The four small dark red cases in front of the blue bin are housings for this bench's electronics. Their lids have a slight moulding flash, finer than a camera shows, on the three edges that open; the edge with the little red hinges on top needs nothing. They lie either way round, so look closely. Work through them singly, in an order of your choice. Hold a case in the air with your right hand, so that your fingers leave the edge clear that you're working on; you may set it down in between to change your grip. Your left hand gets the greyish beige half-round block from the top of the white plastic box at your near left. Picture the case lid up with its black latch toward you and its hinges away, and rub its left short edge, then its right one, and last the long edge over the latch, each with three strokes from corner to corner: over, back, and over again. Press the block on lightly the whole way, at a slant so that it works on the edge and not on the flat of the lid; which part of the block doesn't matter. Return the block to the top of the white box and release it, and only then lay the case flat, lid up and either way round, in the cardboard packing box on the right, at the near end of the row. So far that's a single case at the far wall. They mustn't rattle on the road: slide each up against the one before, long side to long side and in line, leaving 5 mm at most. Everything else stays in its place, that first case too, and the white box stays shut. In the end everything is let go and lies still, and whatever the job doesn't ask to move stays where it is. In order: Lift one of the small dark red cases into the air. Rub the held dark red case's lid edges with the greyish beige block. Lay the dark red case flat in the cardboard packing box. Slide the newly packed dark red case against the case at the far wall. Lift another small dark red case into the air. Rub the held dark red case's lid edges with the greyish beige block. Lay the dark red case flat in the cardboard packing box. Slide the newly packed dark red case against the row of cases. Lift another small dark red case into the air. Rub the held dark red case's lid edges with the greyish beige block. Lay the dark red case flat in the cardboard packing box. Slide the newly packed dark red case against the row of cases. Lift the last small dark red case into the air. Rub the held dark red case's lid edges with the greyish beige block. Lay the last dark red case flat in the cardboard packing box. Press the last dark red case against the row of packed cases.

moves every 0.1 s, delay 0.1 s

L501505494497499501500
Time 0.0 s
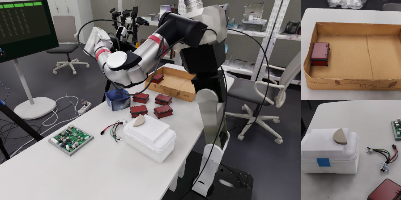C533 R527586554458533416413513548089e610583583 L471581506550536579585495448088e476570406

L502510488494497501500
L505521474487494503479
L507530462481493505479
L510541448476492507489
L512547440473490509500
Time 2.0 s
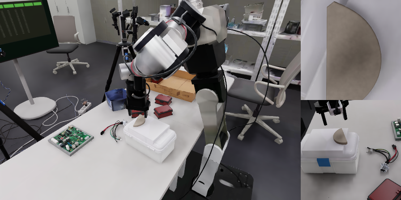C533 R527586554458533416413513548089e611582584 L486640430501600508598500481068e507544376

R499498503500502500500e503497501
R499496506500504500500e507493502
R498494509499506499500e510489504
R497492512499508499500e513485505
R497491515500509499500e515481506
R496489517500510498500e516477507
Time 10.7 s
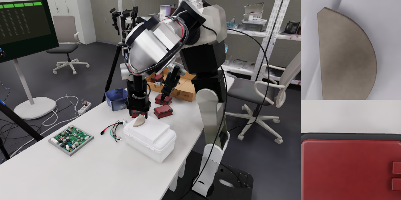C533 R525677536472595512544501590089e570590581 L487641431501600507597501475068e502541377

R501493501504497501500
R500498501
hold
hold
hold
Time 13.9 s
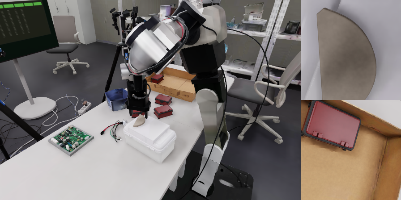C533 R533621605478584550522455586089e582524603 L487641431501600507597501475068e502541377

R511475521496505506500e549488491
R507482510493504508500e548498490
R499487501491503511500e545508490
R493492492490501512500e540516491
R489495486489499513500e536522491
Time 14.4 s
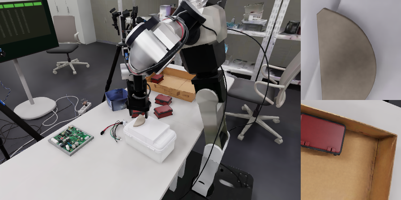C533 R536611612469586542532468589089e606521599 L487641431501600507597501475068e502541377

R481495479488497515500e532531492
R475495475488496515500e523532494
R473495474489495514500e515531495
R473494473490494514500e510530496
R475494475491495512500e507526497
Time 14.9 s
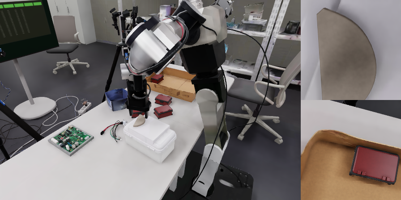C533 R526609600446582521530495595089e619535596 L487641431501600507597501475068e502541377

R479494478493495510500e503522498
R484494484495496508500e501516498
R491497490497498504500e500510499
R496499496e499504500
hold
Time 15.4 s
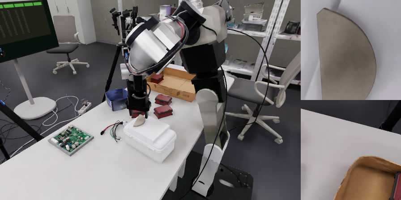C533 R518607592435575510524508597089e621544595 L487641431501600507597501475068e502541377

hold
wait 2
R501503494497503499500
R502507488495506497500
R504516474491510493500
R506524463488514491500
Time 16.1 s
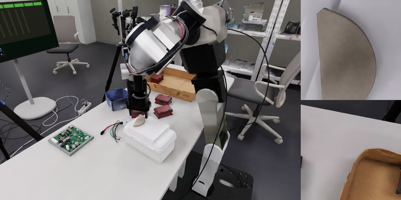C533 R519609588439579510531513594089e618549595 L487641431501600507597501475068e502541377

R507533451486513488500
R508540443485512485500
R508544440489507485500
R508547439493502486500
R509552441500498488500
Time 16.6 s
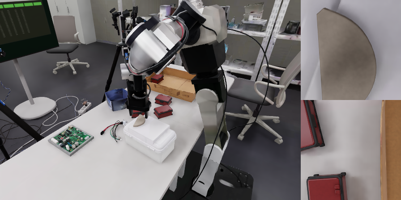C533 R525630561463593502554520582089e604575591 L487641431501600507597501475068e502541377

R510554441505495490500
R510549448508493494500
R508544456511492498500
R506531471509494500500
R505519481505496500500
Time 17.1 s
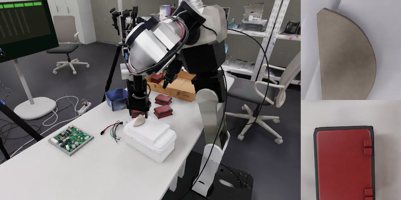C533 R529655536473596511547503588089e593597573 L487641431501600507597501475068e502541377

R502509493
R501503497
hold
hold
R498506501 L500503502499500500500
R497511502 L501506504
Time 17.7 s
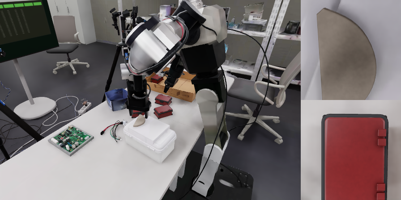C533 R530659533472595514545500589089e592599569 L487641431501600507597500475068e502542377

R494522505 L502512509497500501500
R491531506 L503516512496500501500
R491533507501500501500 L502516515497501501500
R491531507 L502516512497500501500
R493528505 L501514508
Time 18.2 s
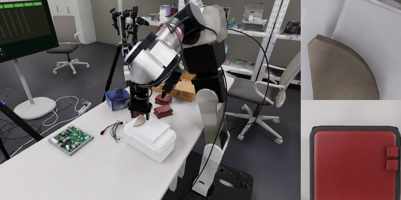C533 R526672535471595514545501589089e592600568 L488648436500600501597500474068e500555380

R493524504 L500512504
R493518503 L500509500
R495515503 L500507500
R496509502 L499504500
R498504502 Le495497501
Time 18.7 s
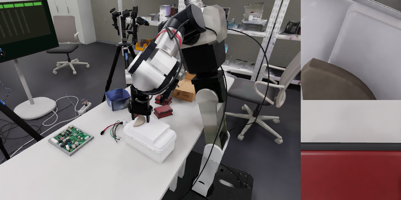C533 R523683536472595514545500589089e589602565 L489652437500600500597500474068e501561381

R498501500500500500460 Le495497501
R499500500500500500460
R499500500500500500460
R499500501500500500460
R499500501500500500460
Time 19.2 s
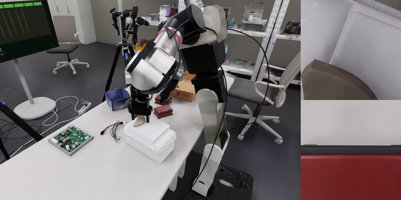C533 R523684537472595514545500589073e589602565 L488653437500600500597500474068e500561382

R499500500500500500460
R500500500
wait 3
L500501500
L500503500
L500503500
L501503500
L500504501
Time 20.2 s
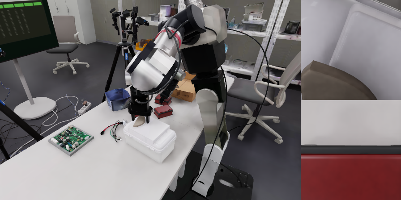C533 R523684537472595514545500589073e589602565 L488654437500600500597500475068e500561382

L500504501
L500503500
L500503500
L500503500
L500500500
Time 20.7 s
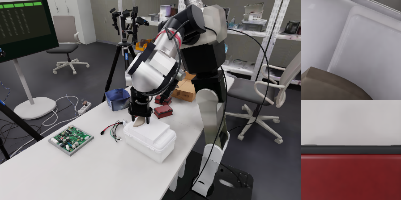C533 R523684537472595514545500589073e589602565 L488655437500600500597500475068e501562382

hold
L500499500
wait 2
L500498500
L500497500
L500498500500500500460
L500500500500500500460
L501500500500500500460
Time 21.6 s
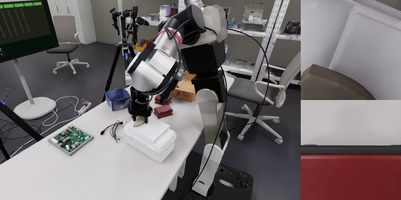C533 R523684537472595514545500589073e589602565 L488654437500600500597500475049e501562382

L501500500500500500460
L500500500500500500460
L500500500500500500460
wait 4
R500494500 L500496500
R500488500 L500492500
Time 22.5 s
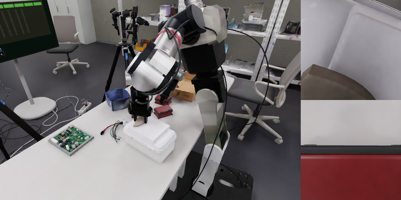C533 R523683537472595514545500589073e589602565 L488654437500600500597500475045e500561382

R499474499500499499490 L498486502501501500490
R499463499499498498490 L496481504501502499490
R493459496496495495490 L488480514504507498490
R491462494495492491490 L480481523506512496490
R486464491490488488490 L470478536511518496490
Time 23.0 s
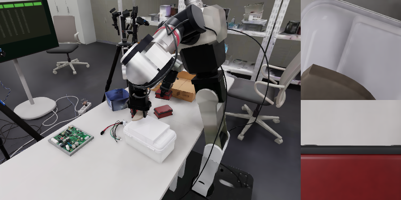C533 R523668535479597509540500592073e586599570 L486646441504600504594498467045e495556383

R484466488485485485490 L464474545516523496490
R481464488481484487490 L463470550520525497490
R481463487478484489490 L464467554524526498490
R482463488476485493490e472481515 L469466554527526501490
R481463487473486496490e476481514 L473465554529525503490
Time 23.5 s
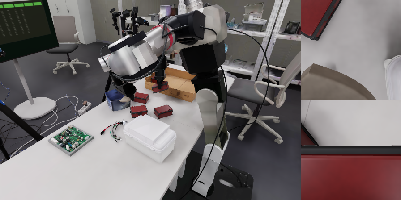C533 R516650528505596473514526596073e569594575 L470631465519592534569511429045e484554389

R481464489471488501490 L480464552531523506490
R482464487469490505490 L484463551533522509490
R483464487468492509490 L491462549534520511490
R482463486467494512490 L495461549535518513490
R482464486466497516490 L501460547537515516490
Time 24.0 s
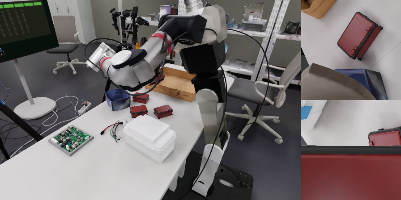C533 R507630521510568427490574567073e564590577 L462612492529564571529565429045e484568397

R483464486466500519490e506510490 L505459546538512518490
R484465487469504521490e510513487 L510462542536508517490
R485467488471506522490 L513464539534506517490
R488474490476506519490 L517473528527503514490
R490480492482506515490 L519481519521500511490
